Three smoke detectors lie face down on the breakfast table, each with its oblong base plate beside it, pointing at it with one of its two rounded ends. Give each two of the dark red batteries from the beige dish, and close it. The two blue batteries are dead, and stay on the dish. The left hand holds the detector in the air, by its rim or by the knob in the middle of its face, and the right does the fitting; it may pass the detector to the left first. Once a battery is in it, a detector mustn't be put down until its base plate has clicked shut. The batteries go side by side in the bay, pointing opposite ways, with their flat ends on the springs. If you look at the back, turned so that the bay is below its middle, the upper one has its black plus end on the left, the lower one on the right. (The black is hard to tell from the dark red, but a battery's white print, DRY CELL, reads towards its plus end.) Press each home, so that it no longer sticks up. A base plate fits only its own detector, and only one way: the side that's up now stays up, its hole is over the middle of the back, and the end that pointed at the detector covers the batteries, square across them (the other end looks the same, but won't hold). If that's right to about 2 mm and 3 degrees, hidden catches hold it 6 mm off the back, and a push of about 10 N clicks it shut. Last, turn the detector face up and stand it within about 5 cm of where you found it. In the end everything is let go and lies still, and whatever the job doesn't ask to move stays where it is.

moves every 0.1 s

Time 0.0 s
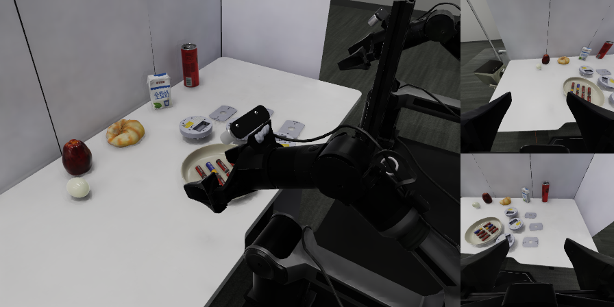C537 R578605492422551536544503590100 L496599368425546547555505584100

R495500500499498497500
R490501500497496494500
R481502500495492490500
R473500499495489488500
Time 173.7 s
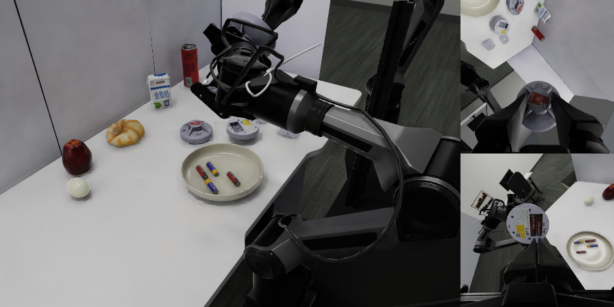C537 R520565434449544426458562566000 L509568418501517598426434513043

R504522532498513483514
R501539537498519475510
R498557540498526468514
R498567541498531465508
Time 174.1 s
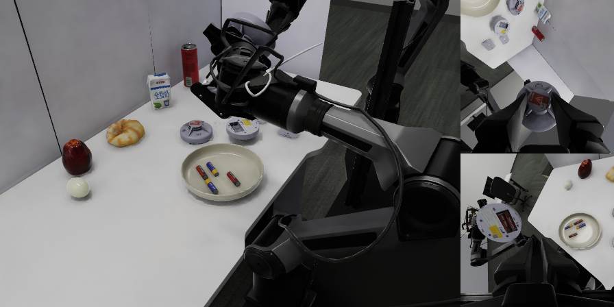C537 R521577446448557437493571570016 L509568418501517598426434513043

R501572542498535465514
R501572544499537467511
R506571545500539469515
R510570546501540470510
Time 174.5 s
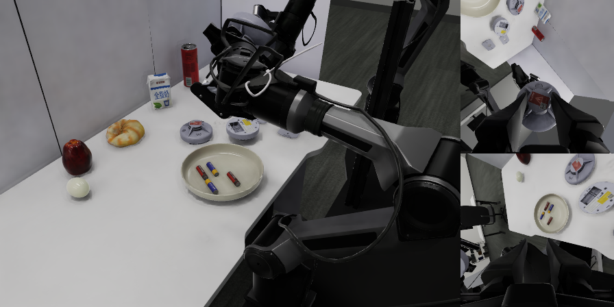C537 R523601459453577457548563561035 L509568418501517598426434513043

R515569547502541471514
R519568547503541472510
R522564547503542473515
R524561546503543474511
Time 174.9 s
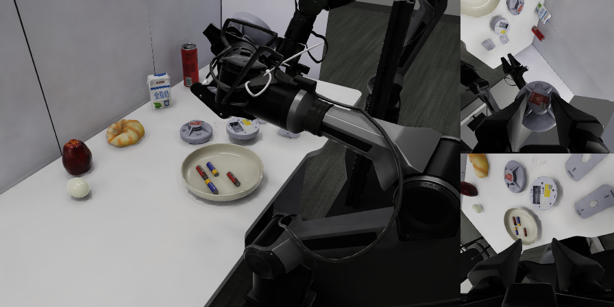C537 R531621473466591478587540530054 L509568418501517598426434513043

R526556544502543475514
R528554543503543475510
R530554540503542477514
R530555537504541479510
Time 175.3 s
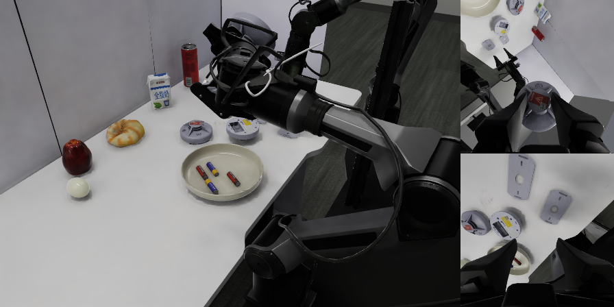C537 R540639486486599493598513485072 L509568418501517598426434513043

R526553529504533484505
R521550522504525487500
R514542513503515492500
R509535508502508495500
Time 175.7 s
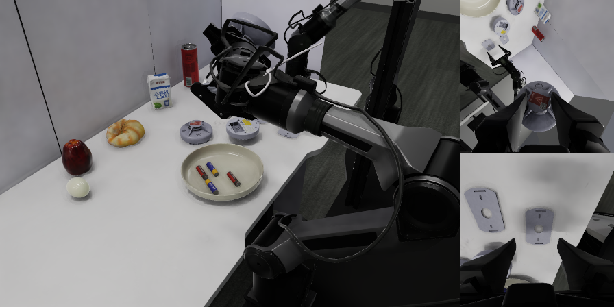C537 R547653493498600498591501459075 L509568418501517598426434513043

R505522505501503498500
R503512503
R502506502
R502505501
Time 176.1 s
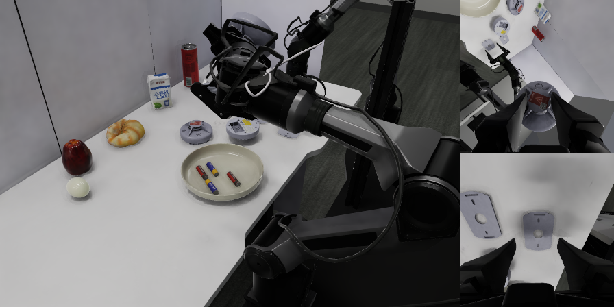C537 R547656493498600499590501457075 L509568418501517598426434513043

R502505501
R502505501
R502504501
R502502501
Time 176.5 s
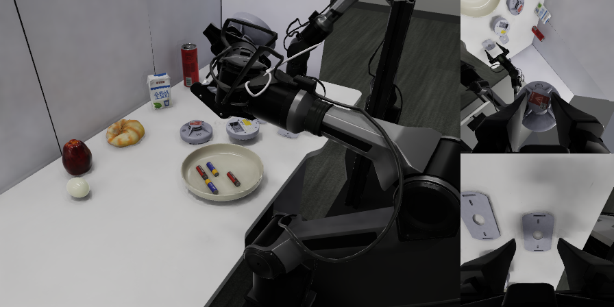C537 R547657494499600499590500457075 L509568418501517598426434513043

hold
hold
hold
hold
R502503501500502500500
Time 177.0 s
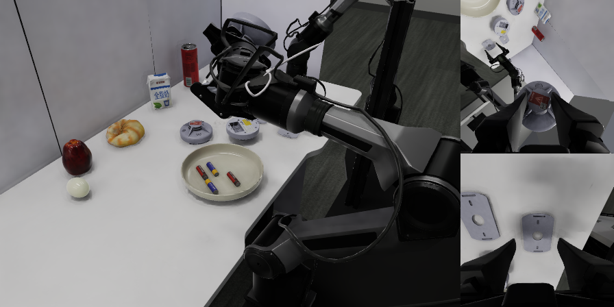C537 R548657494499600499590500457075 L509568418501517598426434513043

R503506503
R502508502
R501509501
R499510501
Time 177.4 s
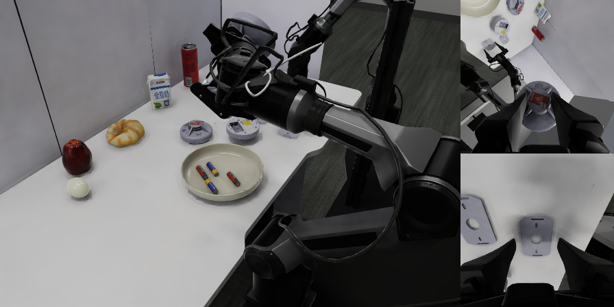C537 R549660494500600499590500456075 L509568418501517598426434513043

R499511501
R499510501
R499508501
R499505500
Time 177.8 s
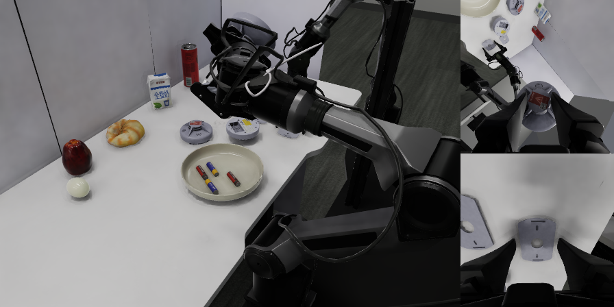C537 R548663494499600499590501456075 L509568418501517598426434513043

R500504500
R501504500
R501503500
R501503500
R501503500
R501503500
R502502500
R502502500500501499470
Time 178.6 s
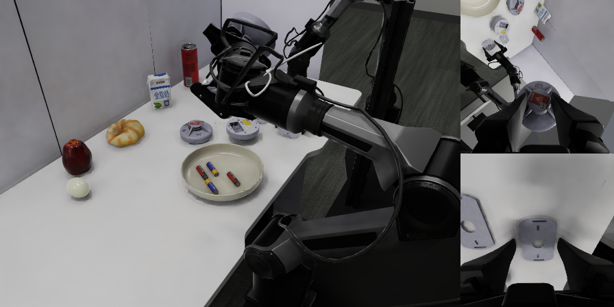C537 R548663495498600500590501456069 L509568418501517598426434513043

R502502500500501499470
R500500500500500500483
R500500500500500500486
R501500500500500500486
R501500500500500500486
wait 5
R501496500
R501491500
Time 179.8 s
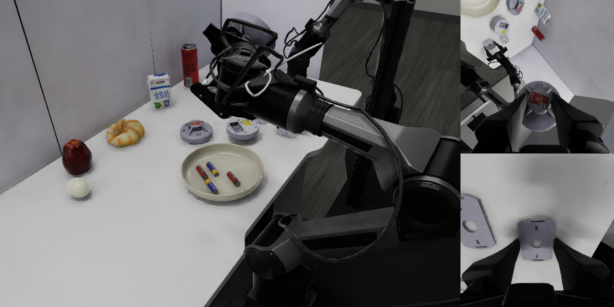C537 R548663495498600500590502456060 L509568418501518598426434513042

R498480499500497500490
R494469499500495501490
R485457495501483505490
R478449491502472508490
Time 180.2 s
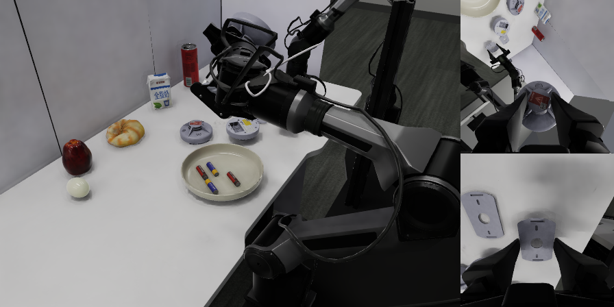C537 R546654495496600500593504465060 L509568418501518598426434513042

R473449485503461512490
R472451480503456513490
R471454477504453514490
R471456476505453515490
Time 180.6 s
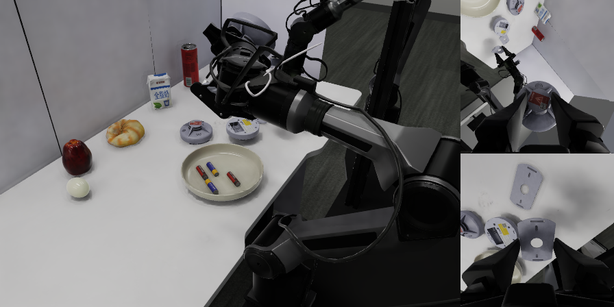C537 R537641489482598499598518512060 L509568418501518598426434513042

R472457474507453516490
R473457473507453516490
R474456471508453517490
R474455471509453518490
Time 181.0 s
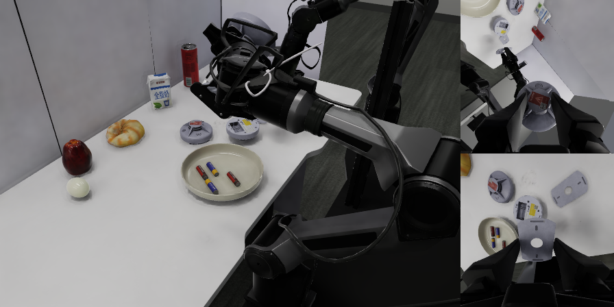C537 R530630481469595493574529561060 L509568418501518598426434513042

R475453469509454519490
R476451468510454520490
R477448467510455522490
R478446466510455523490
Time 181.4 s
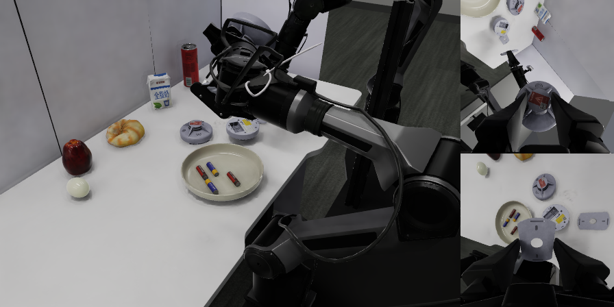C537 R522618472456588483529531591060 L509568418501518598426434513042

R480443465510456524490
R482441464510456525490
R486439464511456526490
R490437463511457527490
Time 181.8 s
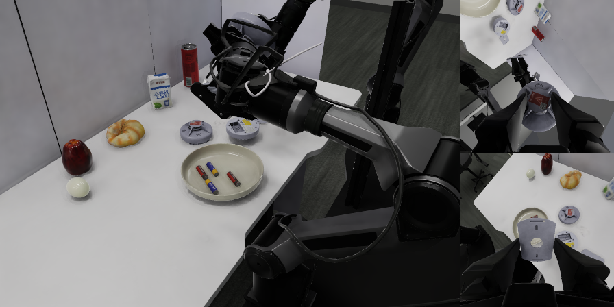C537 R516603463447579469476521595060 L509568418501518598426434513042

R494436463512457528490
R498436462512458530490
R502436462512459531490
R506436462512460532490
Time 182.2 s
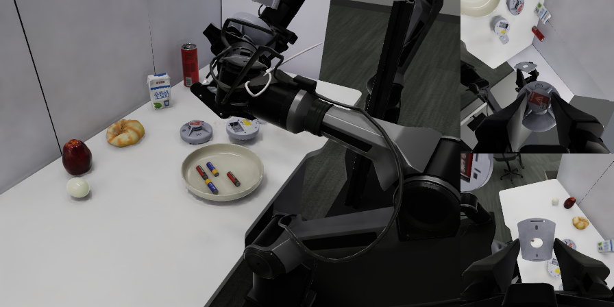C537 R514587452443567453433496575060 L509568418501518598426434513042

R509437462512461533490
R512438461513462534490
R513442461512464534490
R513446460511466534490
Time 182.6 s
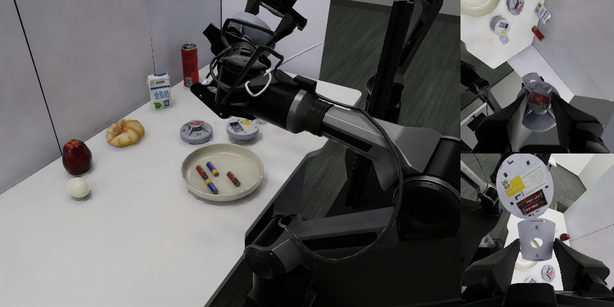C537 R516571442444555438418460540060 L509568418501518598426434513042

R510457460509471530490
R507466460508475526490
R501479464504483518490
R496487469502490512490
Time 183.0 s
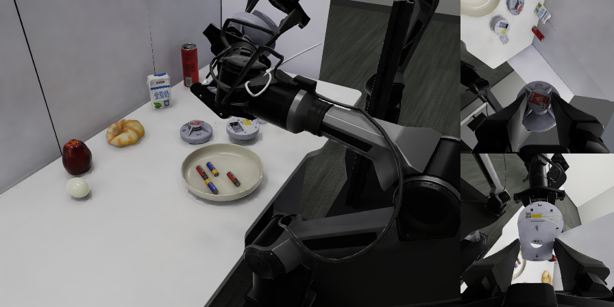C537 R517564430448548429423438514060 L509568418501518598426434513042

R496489480499495507490
R498488488498498505490
R500487494498499504490
R501486495498499504490
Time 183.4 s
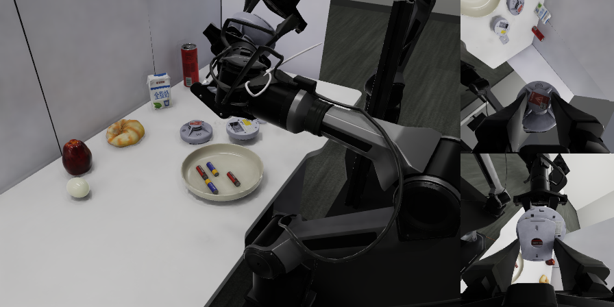C537 R516565427449547428424436512060 L509568418501518598426434513042

R502487496498499504490
R502487496498499503490
R501489496498499503490
R502491497
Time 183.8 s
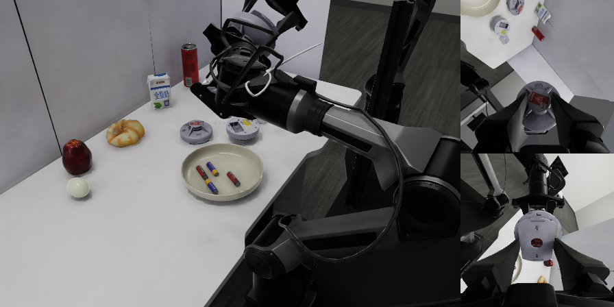C537 R516563427448545427426434512060 L509568418501518598426434513042

R501495498
R501498500
hold
hold
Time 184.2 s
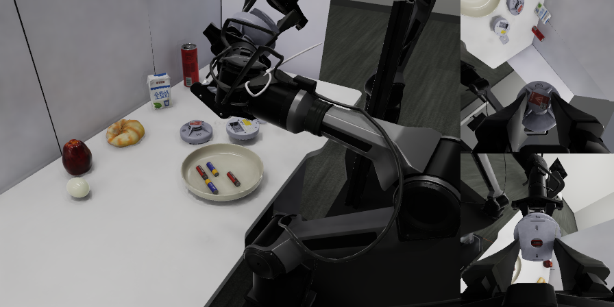C537 R516562426448544427426434512060 L509568418501518598426434513042

hold
R500500499
R499500497
R498501497
R498502497
R497503498
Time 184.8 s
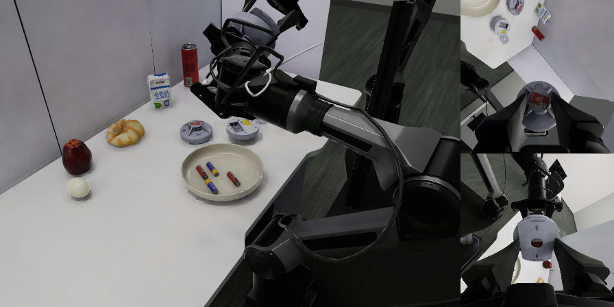C537 R516561425448543426427433512060 L509568418501518598426434513042

R496504498
R496505498
R496505497
R496505498
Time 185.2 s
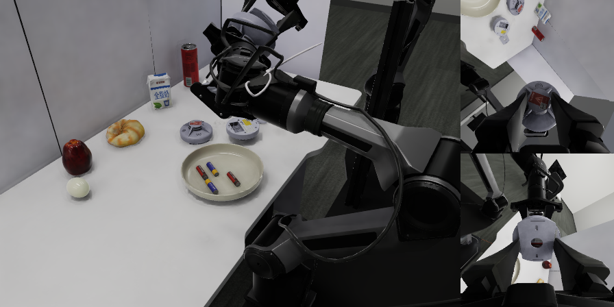C537 R516562425448543426427433513060 L509568418501518598426434513042

R497505499
R497504500
R497504500
R497504500
R498504500
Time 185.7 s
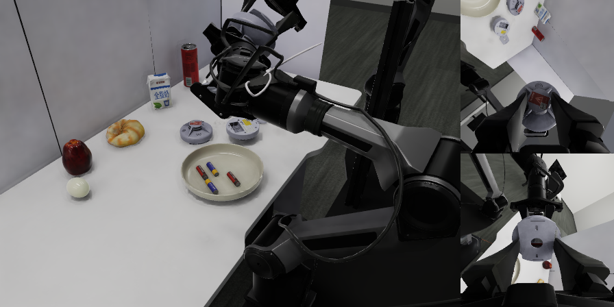C537 R515562424448543426427433513060 L509568418501518598426434513042

R499503500
R499503500
R499502500
R499502500
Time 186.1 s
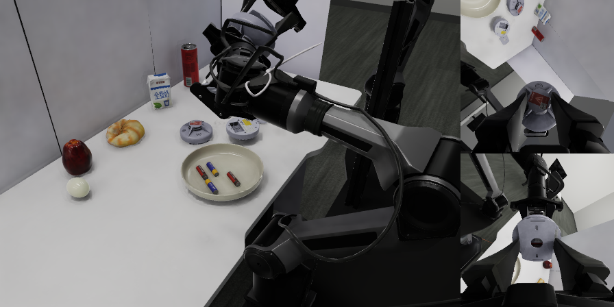C537 R515562425448544427426434513060 L508568418501518598426434513042

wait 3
R499502499
R498504498
R497506498
R496509497
R495511497
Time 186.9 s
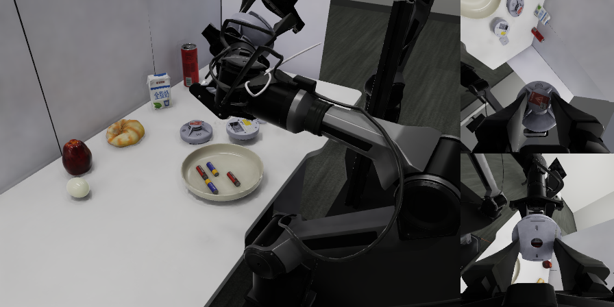C537 R514563425447544427427433513060 L508568418500518598426434512042

R494512496
R496511496
R498510496 L502499500
R499510497 L503499500
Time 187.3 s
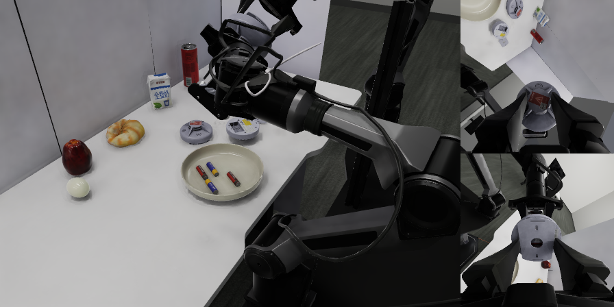C537 R513563424446543427428432513060 L507568418499518598426434512042

R499510497 L503499500
R499510497 L503499500
R499510497 L503499500
R500509497 L502499500
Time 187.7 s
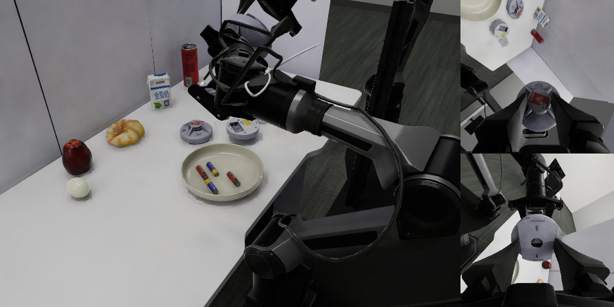C537 R513564424447543427427433514060 L507569418499519598426434512042

R500507498 L502498500
R500506499 L501498500
R500505499 L501498500
R500505499 L501498500
R499505499 L501498500
R499505499 L501498500
R500505499 L501498500
R500505499
R499505499
R499505499
R500505499
R499505500
R502499499
R505493498
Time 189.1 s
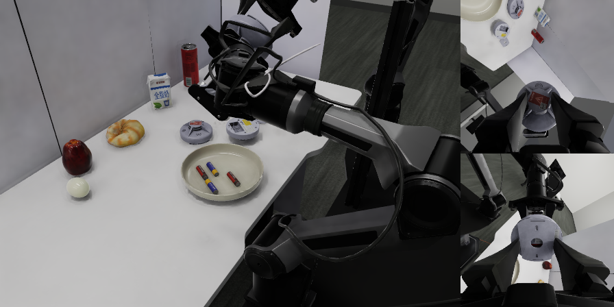C537 R513564424447543427427433514060 L507569418500519598426434512042

R506492500
R506493501
R506495502
R506494503
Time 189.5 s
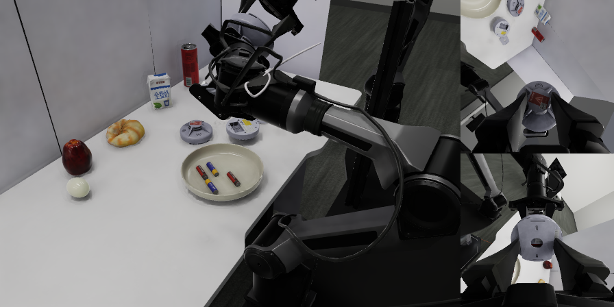C537 R514563424448544427426434513060 L508568418501518598425434512042

R506494503 L498501500
R506495503 L498501500
R505495503 L498501500
R505494503 L498501500
R505495503
R505494503
R505495503 L498500500
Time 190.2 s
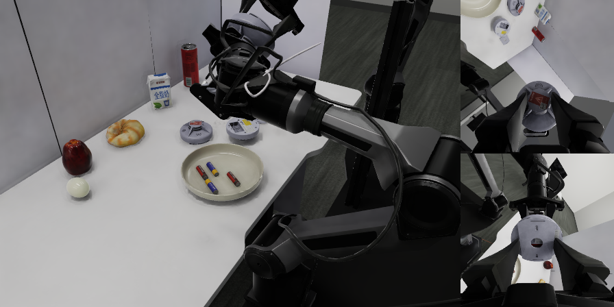C537 R514563424448544427426434513060 L508568418501518598426434513042

R504495502 L498501499
R503495502 L498501499
R502496502 L498501500
R502496502 L498501500
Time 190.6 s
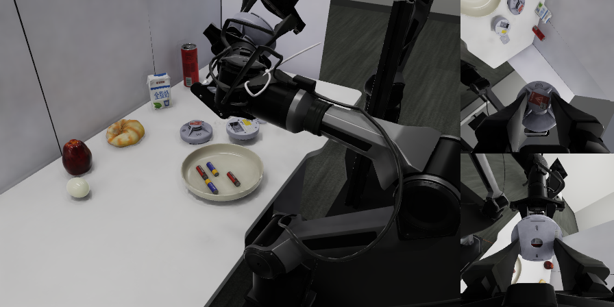C537 R515563424449544426425435513060 L509568418502518598426434514042

R501496502 L497502500
R501497502 L497502500
R500497501 L497502500
R500497501 L498502500
R500498501 L498502500
L498502500
L498502500
L498502500
R500499501500499501519 L498502500
R500499501500499501519 L498502500
R500499500500500500512 L498501500
